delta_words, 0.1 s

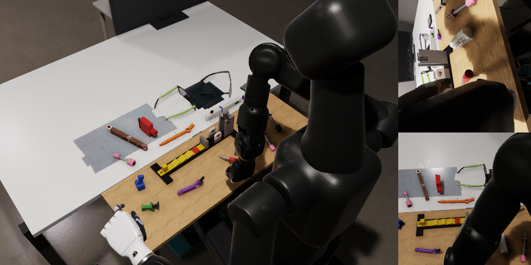R 130 1001 786, -3 57 82, 23 80 -55, 40, tips -31 79 171, -33 139 178, -33 99 117, -52 101 114, -69 103 109. L -190 889 534, -14 48 87, -73 -64 24, 24, tips -7 88 173, -7 135 184, 6 98 122, 25 101 123, 44 103 122. Camera 1054, 0 74 68, 100 0 0

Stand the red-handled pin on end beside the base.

R left 1 tipaway 0 close 2t500500500i500500500 L right 0 tipaway 0 open 5t500500500i500500500
